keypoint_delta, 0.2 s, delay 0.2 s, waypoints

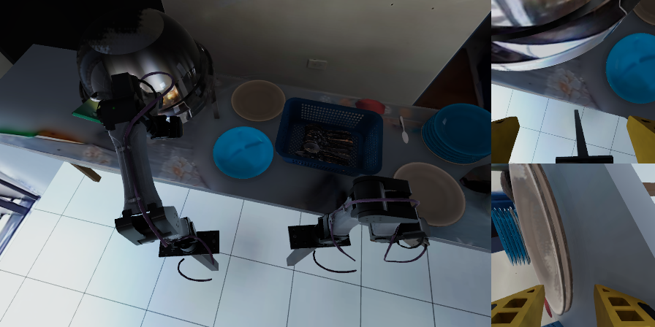R 556 900 272, 68 53 51, -45 85 -28, 39. L -269 624 449, 0 89 45, 100 -2 4, 93. Camera 934, -1 88 47, 100 2 0

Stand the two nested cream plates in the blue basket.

R499499502501497502497505499 L500500500
